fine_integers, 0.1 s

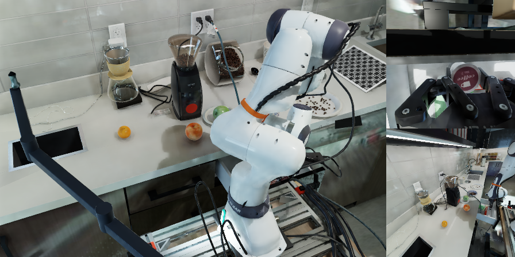R 181 -298 -125, -9 12 -99, 3 99 12, 50. Camera -576 432 966, 71 -31 -64, -41 -91 0
18106,-29779,-12505,-327,-30428,-1804,5001

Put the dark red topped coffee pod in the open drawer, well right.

18359,-30419,-13863,-302,-30507,-1689,1602
